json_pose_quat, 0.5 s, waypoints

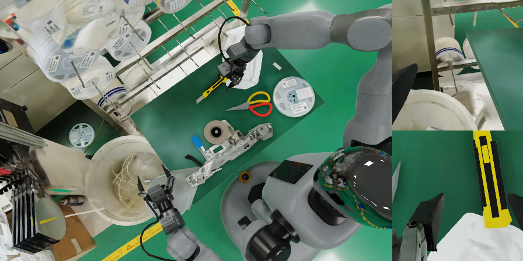R 503 -116 61, 6 37 -93, 99 -16 0, 62. L 416 341 97, 93 -24 -28, -24 -97 4, 98. Camera 225 274 1176, 17 -15 -97, -66 -75 0
{"right": {"position": [0.503, -0.116, 0.061], "rotation": [0.125, -0.749, -0.635, -0.144], "gripper": 0.062}, "left": {"position": [0.416, 0.341, 0.097], "rotation": [0.088, 0.797, -0.085, 0.592], "gripper": 0.098}}

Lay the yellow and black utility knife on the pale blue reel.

{"right": {"position": [0.530, -0.086, 0.066], "rotation": [0.120, -0.702, -0.691, -0.124]}}
